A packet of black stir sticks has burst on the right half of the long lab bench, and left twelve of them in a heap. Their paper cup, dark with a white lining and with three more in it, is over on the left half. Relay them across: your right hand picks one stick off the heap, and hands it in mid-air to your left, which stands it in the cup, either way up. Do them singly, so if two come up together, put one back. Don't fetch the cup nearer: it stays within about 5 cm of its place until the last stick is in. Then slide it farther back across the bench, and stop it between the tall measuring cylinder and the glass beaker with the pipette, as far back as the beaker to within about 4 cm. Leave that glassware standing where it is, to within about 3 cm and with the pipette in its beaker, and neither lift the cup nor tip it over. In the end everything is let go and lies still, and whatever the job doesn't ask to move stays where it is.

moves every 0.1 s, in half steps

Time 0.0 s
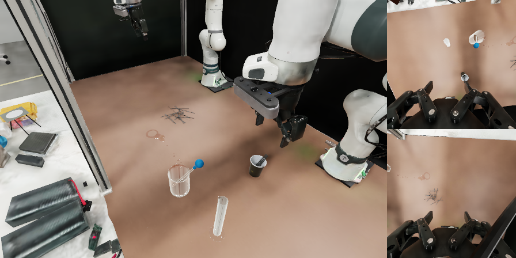C540 R430588544508600505439501579088e518531613 L553591349507600506455498589088e656532393

R507512500500484500460 L504504509501498502460
R516522499498468501460 L505510518501498502460
R526538499499462503460 L511516531501498504460
R533546502498462504460 L511518538501498504460
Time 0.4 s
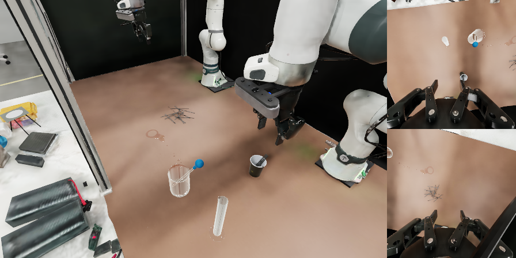C540 R434593544507600506423501564063e522530614 L554593353506600507454496589060e660531395

R537556501498464504460 L516522545501496504465
R537560501498468504460 L516526545502496503475
R529544500498478501467 L512522535501498502485
R528544498498476501476 L512522535
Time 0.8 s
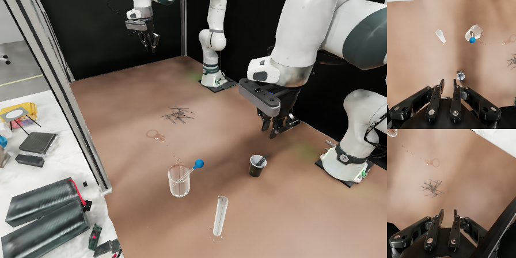C540 R441604544504600506411501545027e529529618 L557598361505600508453495588029e666529399

R530550499498470501484 L514524542499498503500
R533550499498476501494 L514524542
R532548500498478501500 L515524540501498504500
R529550500497472499500 L514526542
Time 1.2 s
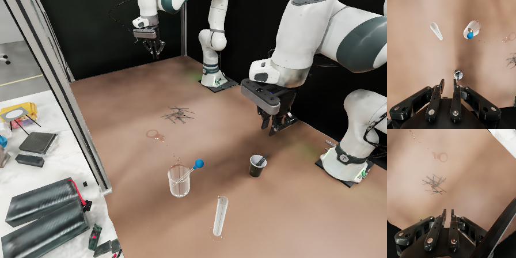C540 R447614544503600507404501527016e533528620 L560603370503600509452494587029e671529403

R528550498498476501500 L513528540501498504500
R529550497497476502500 L514528539
R530550499497472502500 L515528540502496503500
R527550501498478501500 L513526540
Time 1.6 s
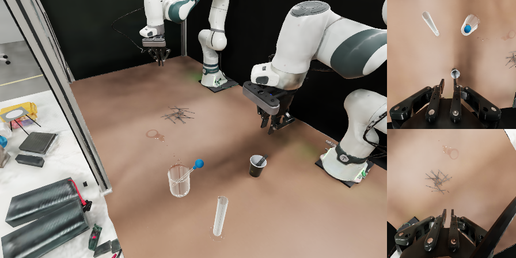C540 R453625544501600506400501508016e535528621 L563609378501600510451492587029e677529406

R526554499498476501500 L511528538
R526552499497470499500 L514528539499498503500
R526548499497476499500 L513526537
R523552499497478502500 L513528537501498504500
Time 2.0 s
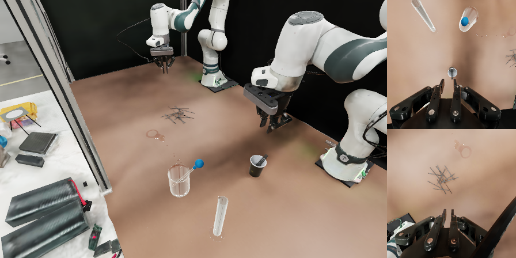C540 R458636544500600505401501490016e536528622 L565614386500600510450492586029e681529408

R523554499497472502500 L513530540502496503500
R523552499498476501500 L511530538
R519552499497476499500 L511526534499498503500
R518554498497470499500 L511524531501498504500
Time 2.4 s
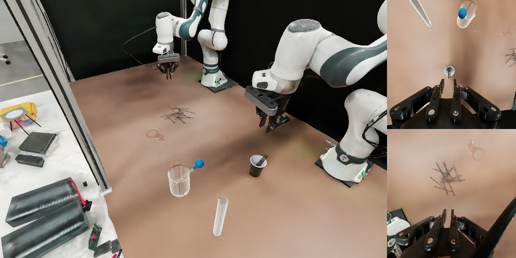C540 R463646544499600504405500470016e536528621 L568620393499599511449490585029e684529410

R518556498497476499500 L510524529
R516556499498474501500 L510524529501498504500
R512552497497468499500 L509522528
R509538499499480498500 L507518522501498502500
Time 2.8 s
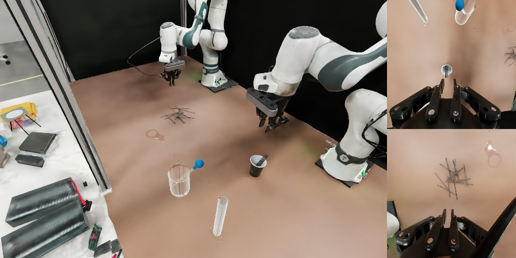C540 R466657544499600503412500453016e533529619 L570625398497599511448489585029e687529411

R504534499497478499500 L505516518499496503500
R505530497498468501500 L504512517501496504500
R506530498498478501500 L507512517
R503528501500478500500 L506512515
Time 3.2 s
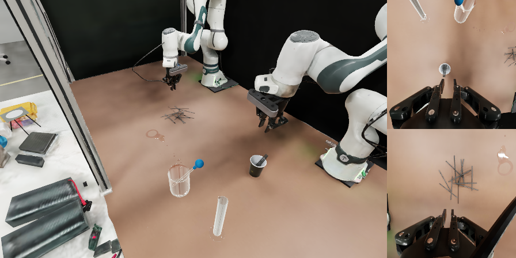C540 R468664544499600501421500439016e530529616 L571628401495599511447488584029e689530412

R500518500499472498500 L502510511501498502500
R502520499499478498500 L502512513
R501520497497480499500 L502510511502498503500
R501514497497478499500 L504506509
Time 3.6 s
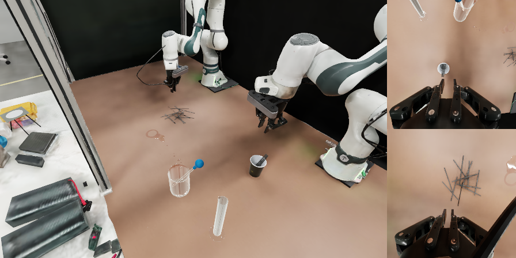C540 R468668544499600501435500424016e527529614 L571630403494599512446486583029e690530412

R500514500499476498500 L504506509499498503500
R500510500499484498500 L503504508
R501512497500488500500 L501504509501498502500
R501512497498486501500 L503506508
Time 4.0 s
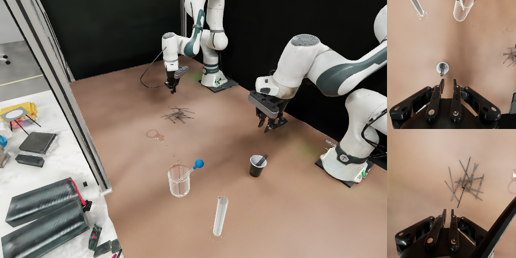C540 R468670544500600500444500417016e526529613 L572631405493599512445486582029e691530413

R500512500500488500500 L503506508
R498506501 L501502504
hold
hold
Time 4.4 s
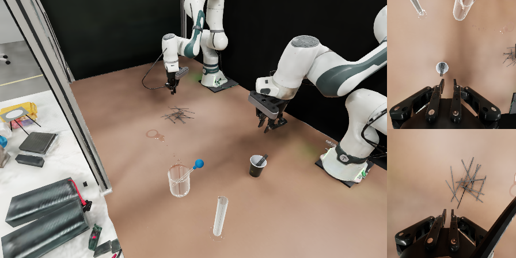C540 R468672544500600500448500415016e524530612 L572632406493599513445485582029e691530413

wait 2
R498504482500506500500
R497508463500512500500
R496516440500512500500
R494522431500512500500
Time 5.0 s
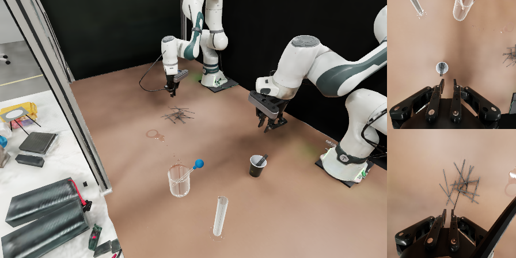C540 R467673535500600500441500419016e520531608 L572632406493599513445485582029e691530413

R492516445500510500500
R493518447500508500500
R494520441500508500500
R495526428500508500500
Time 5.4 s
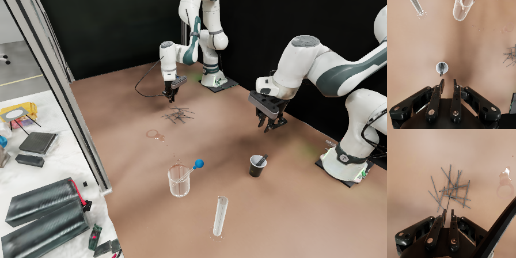C540 R466676525500600500437500423016e515534601 L572632406492599513445485582029e691530413

R497520456
R493518461501506502500
R495524453501510502500
R495530443500510500500
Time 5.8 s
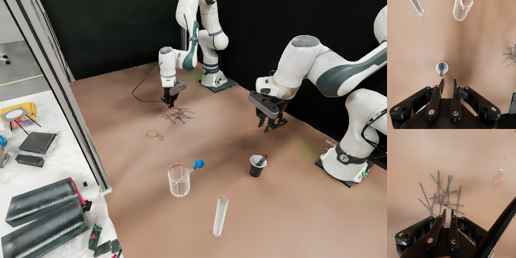C540 R466680515500600500432500426016e509538593 L572632406492599513445485582029e691530413

R495538453500510500500
R491532465500512500500
R496522473500508500500
R498526479500508500500
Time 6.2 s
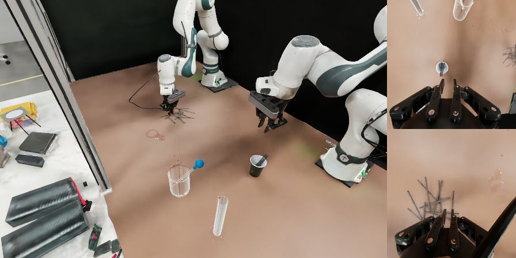C540 R465688506501600500427501432016e504545585 L572632406492599513445485582029e691530413

R495524486498512501500
R499522488498508501500
R499522491
R497518495
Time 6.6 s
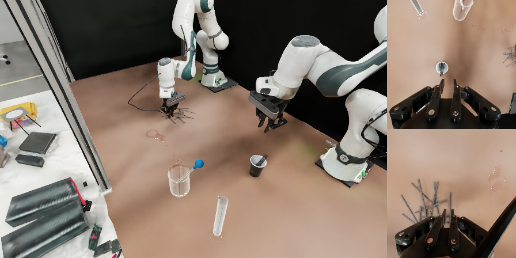C540 R465692505500600500424500435016e503547583 L572632406492599513445485582029e691530413

R498514497
R499516498
R499514498
R499512498
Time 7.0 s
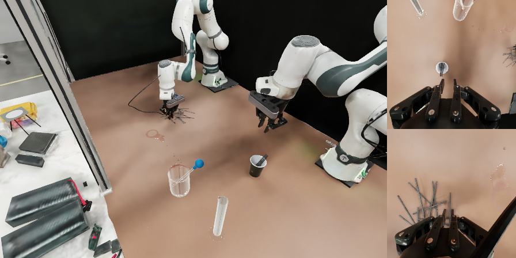C540 R465695505500600500424500435016e502548581 L572632406492599513445485582029e691530413

R499510498
R499508498
R499510498
R499512498
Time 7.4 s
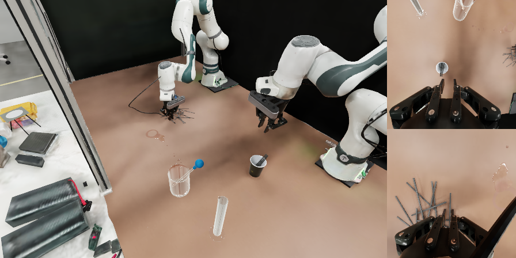C540 R465696505500600500424500435016e502549580 L572632406492599513445485582029e691530413

R498510497
R499508498
R499508498
R500508500
R500508500
R500508500
R500508500
R500508500
R500508500
R500508500
R500508500
R500508500
R500508500
R500508500
R500508500
R500504500 L494502509506500506500
R500500500 L485502517512500511500
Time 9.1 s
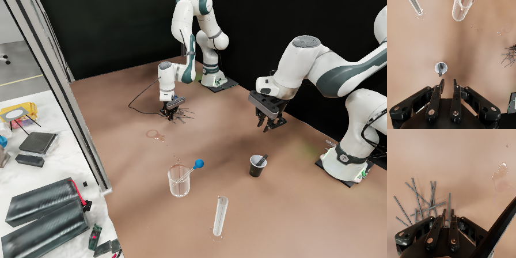C540 R465697504500600500424500435016e501549580 L571632407490598515445482582029e691530413

R500500500500500500484 L479506526515500512500
R500500500500500500484 L474506530517500510500
R500490500500500500486 L464506539517502510500
R500478500500500500495 L459508542517502510500
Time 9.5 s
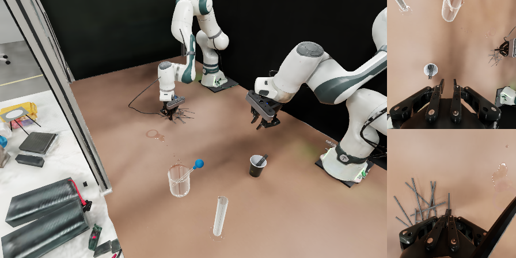C540 R464696504500600500424500435003e502549581 L565633413482595526447468579029e689530411

R506456498499502498500 L454510550516500509500
R512442497495502496500 L449510554516500509500
R512458499495500496500 L466508532509502506500
R523464494493500493497 L471508529509502506500
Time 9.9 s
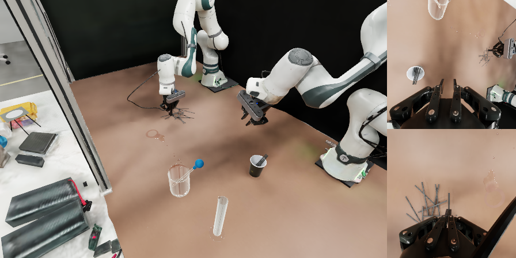C540 R466687503502600497423499436003e505544586 L557635422477591534449459576029e682529408

R539462483489502491497 L469504536510500508500
R540452480487502492497 L465508541512500507500
R545456484490502492497 L464514536509500506500
R553466481489502491497 L463508535509502506500
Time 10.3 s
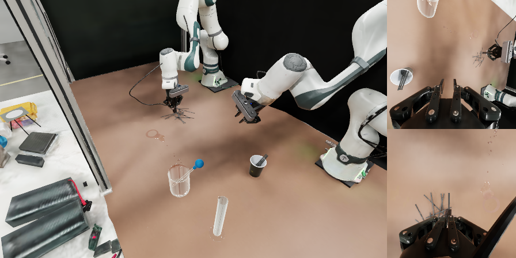C540 R475679499507599489422499437003e508540590 L551636429473587540451451572029e676529407

R559466472489502491497 L463508542510502508500
R560464474487502492497 L463512542512500507500
R559468472489502491497 L464514539512500507500
R559472472487502492497 L465512541510502508500
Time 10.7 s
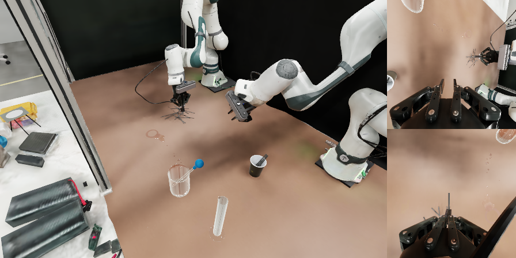C540 R487672493513597481421499439003e512538593 L544638438469583547454443568029e669529407

R557472471488502493497 L465510538510500508500
R559474470487502492497 L468512534510500508500
R561476468489502491497 L469514533510500508500
R557476466489502491497 L471512532512500507500
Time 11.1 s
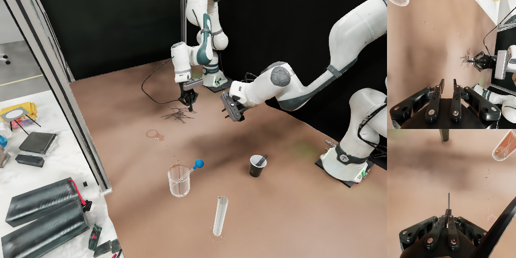C540 R499667486518595473420498440003e516537593 L538641445464577553457436564029e662530407

R557476466490502492497 L474512530512502507500
R556476465487502492497 L476510526510502508500
R555478463486502490497 L477512527511500509500
R550480464486502490497 L479512526513500508500
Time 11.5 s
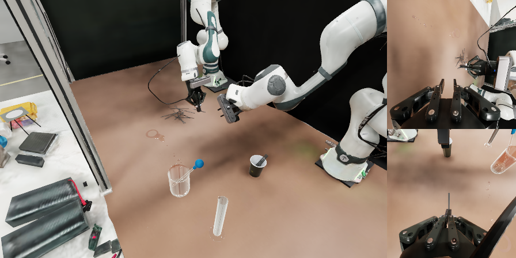C540 R511662478523591465419498442003e518536593 L534643450461571559460429558029e656532407

R535486474490502492497 L483510518509500506500
R525488476490502492497 L484508516510502508500
R521488478489502491497 L487506516510500508500
R523488477489502491497 L488510515510500508500
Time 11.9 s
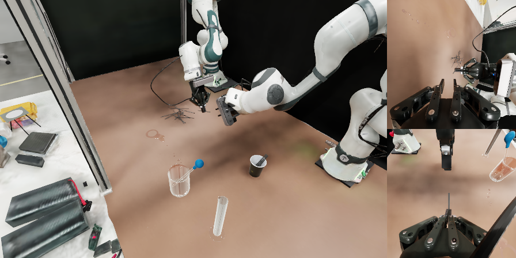C540 R517660473528586458418499443003e517537592 L532645453457564563464423553029e652533407

R519490482489502491497 L488508511509502506500
R514492485490500492497 L490504510510502508500
R510492486490500492497 L490506507509500506500
R508494487492502496497 L493504507508500504500
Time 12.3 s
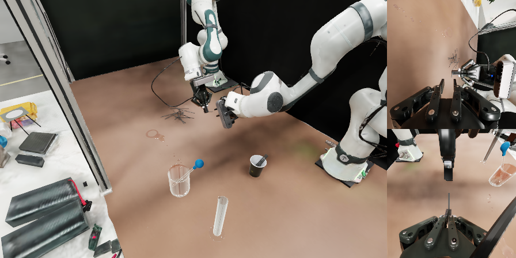C540 R520659470532582453417500444003e516537592 L530646455455559567467419548029e649534406

R509494489492502496497 L494504509
R509494489495500496497 L493506507
R508494487494500494497 L491506508
R505496489 L493504507
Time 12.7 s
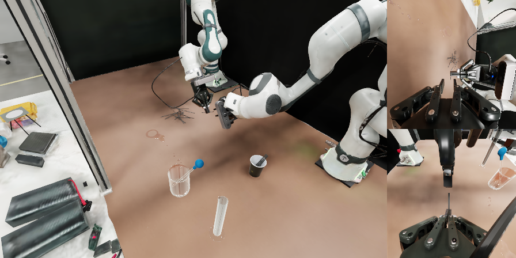C540 R521658468534579450417501444003e515538591 L529647456455557568468418547029e648534406

R503498498 L495502503
hold
hold
hold
hold
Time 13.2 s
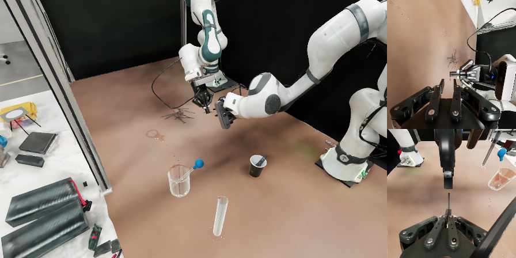C540 R521658468534579449417501445003e514538591 L529647456455557568468418548029e647534406

hold
hold
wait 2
L490508514501500502493
L482516527501500502493
